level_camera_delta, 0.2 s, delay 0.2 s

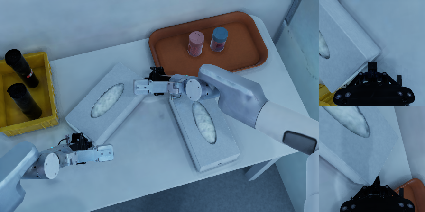R -35 1004 533, -61 65 45, -1 -58 82, 0. L -212 1008 316, 27 84 46, 10 45 -89, 0. Camera 1049, 0 92 40, 100 0 0

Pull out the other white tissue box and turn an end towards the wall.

R486502486491481506500 L530496471499499498500
